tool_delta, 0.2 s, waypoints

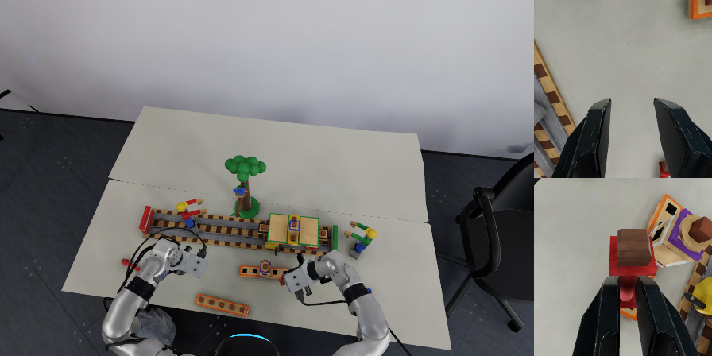R 70 997 224, -67 74 -4, -39 -31 87, 9. L -227 991 258, 10 99 4, -35 8 -93, 30. Camera 1073, 1 87 49, 100 -1 0

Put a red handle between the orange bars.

R499510496494507513491 L465511498499485502499
